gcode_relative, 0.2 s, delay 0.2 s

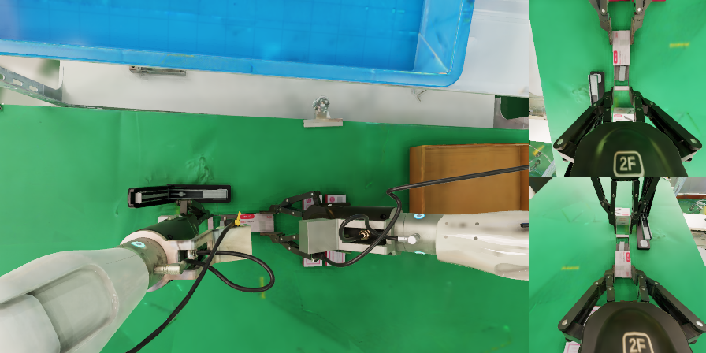R 371 -73 17, -1 76 -65, 100 1 1, 36. L 370 38 30, 1 -23 -97, -100 -3 0, 33. Camera 467 -11 679, -1 -9 -100, -2 -100 9

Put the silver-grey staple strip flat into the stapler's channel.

T1 G91 G1 X0.0 Y0.0 Z0.0 A0.0 B0.0 C0.0 S34.3
T2 G91 G1 X0.5 Y-3.1 Z4.4 A0.7 B0.1 C-0.2 S25.9
